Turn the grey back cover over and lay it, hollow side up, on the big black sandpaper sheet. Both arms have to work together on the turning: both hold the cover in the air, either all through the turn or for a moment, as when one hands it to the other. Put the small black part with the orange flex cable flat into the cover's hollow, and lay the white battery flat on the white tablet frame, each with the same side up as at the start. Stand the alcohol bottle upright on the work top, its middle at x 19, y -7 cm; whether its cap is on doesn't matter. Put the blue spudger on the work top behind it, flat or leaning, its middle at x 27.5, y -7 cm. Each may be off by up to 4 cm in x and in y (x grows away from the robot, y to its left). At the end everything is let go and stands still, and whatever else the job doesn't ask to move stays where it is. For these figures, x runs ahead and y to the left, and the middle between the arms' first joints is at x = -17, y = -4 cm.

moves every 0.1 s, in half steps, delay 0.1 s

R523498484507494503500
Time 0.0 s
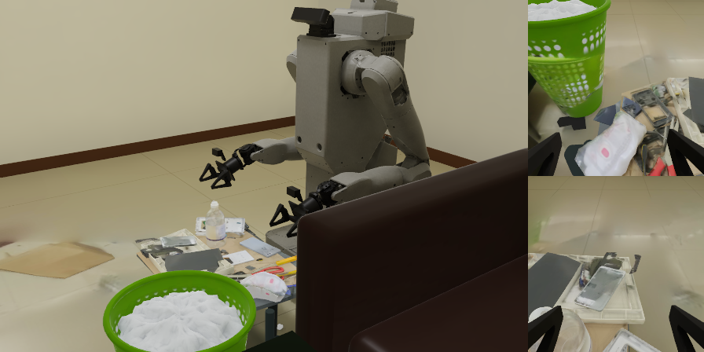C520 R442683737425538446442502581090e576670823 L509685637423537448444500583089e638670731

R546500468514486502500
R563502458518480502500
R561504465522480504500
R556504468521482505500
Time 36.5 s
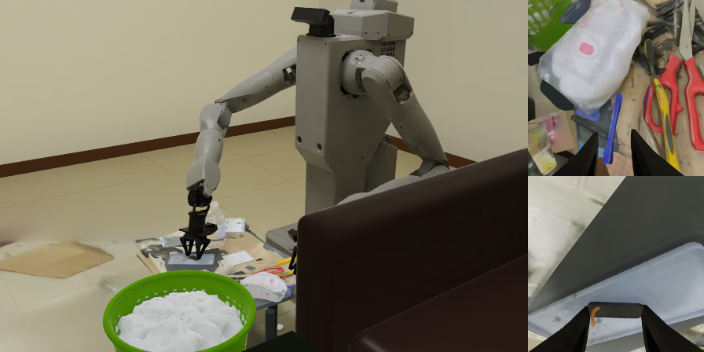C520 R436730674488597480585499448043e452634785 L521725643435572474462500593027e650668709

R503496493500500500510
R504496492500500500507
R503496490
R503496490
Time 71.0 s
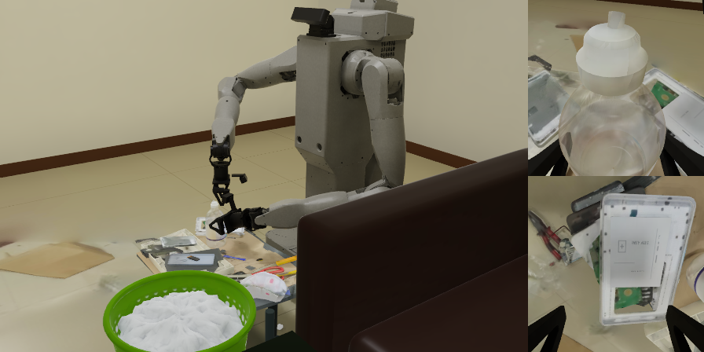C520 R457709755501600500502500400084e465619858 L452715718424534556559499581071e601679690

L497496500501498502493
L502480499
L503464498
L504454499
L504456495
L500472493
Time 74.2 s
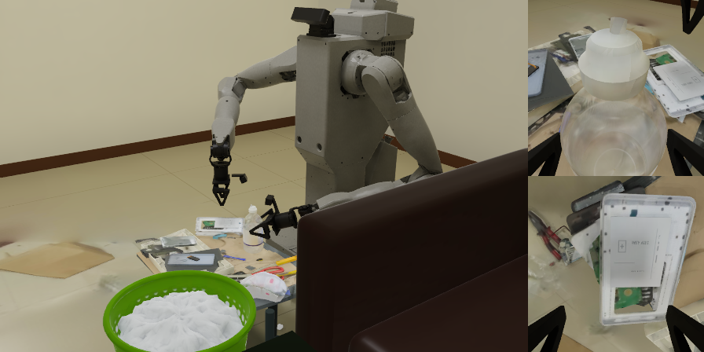C520 R457709755501600500502500400084e465619858 L488715707409533525526499596088e643671702

L500506500
L500506500
L502506499
L510480498
L518454495
L527422493496500488500
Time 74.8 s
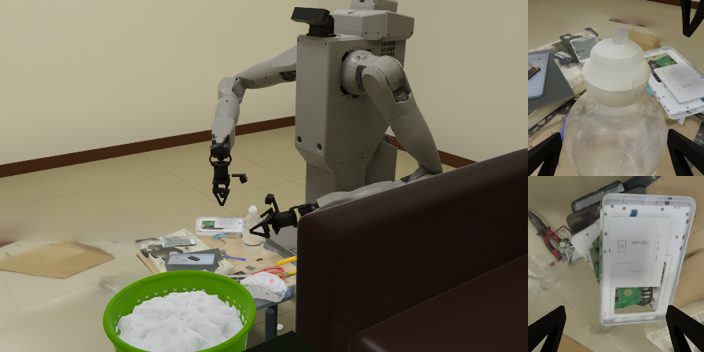C520 R457709755501600500502500400084e465619858 L488711706409533525526499597088e644671702

L534412493493500476500
L528420495492500479500
L520438498494500485500
L512480496496500491500
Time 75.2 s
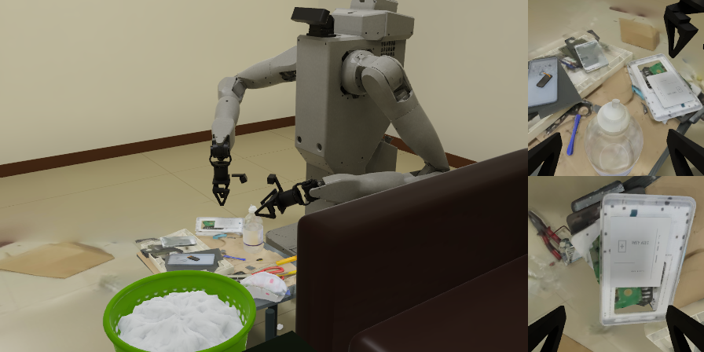C520 R457709755501600500502500400084e465619858 L494694705414544523525498597088e649668699

L503498498
L502510496
L503510498
L503510498
L503508498
L502508499
L502508499
L502508499
L503510498
L503508498
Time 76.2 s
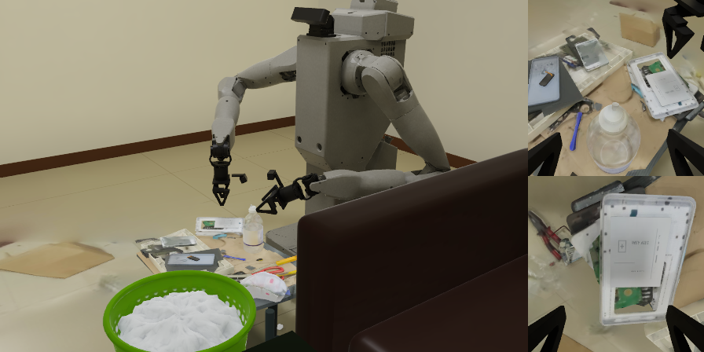C520 R457709755501600500502500400084e465619858 L494692705415546523525499597088e649668699

L502506499
L502506499
L502506499
L502506499
L502506499
L502504499
hold
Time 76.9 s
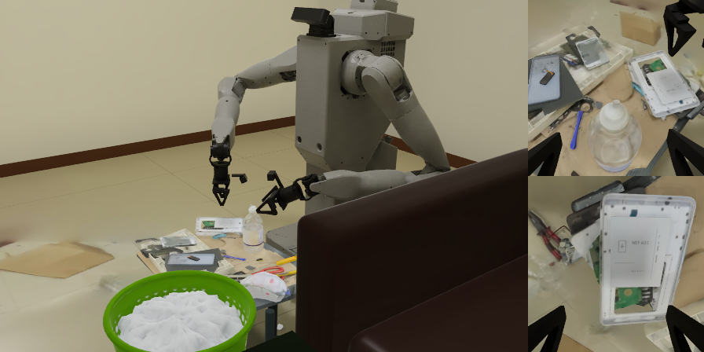C520 R457709755501600500502500400084e465619858 L494693705415547523525499597088e649668699

hold
hold
hold
hold
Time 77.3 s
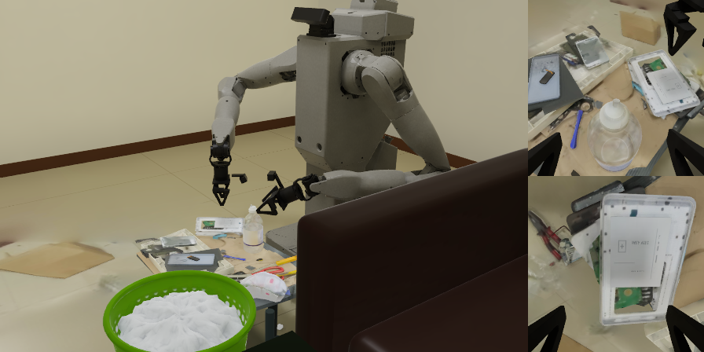C520 R457709755501600500502500400084e465619858 L495693705415547523525499597088e650668698

hold
hold
hold
hold
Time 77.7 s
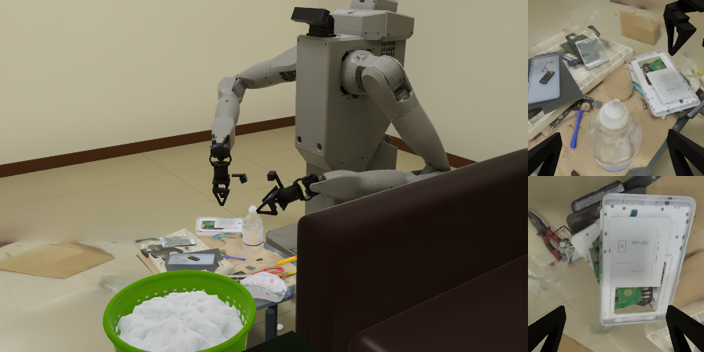C520 R457709755501600500502500400084e465619858 L495693705415547523526499597088e650668698

hold
hold
hold
hold
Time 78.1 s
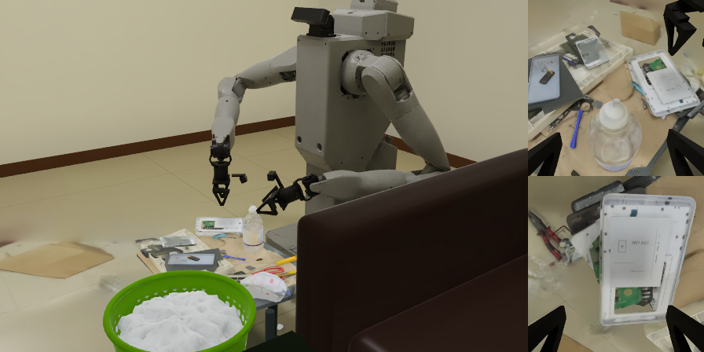C520 R457709755501600500502500400084e465619858 L495693705415547523526499597088e650668698

done
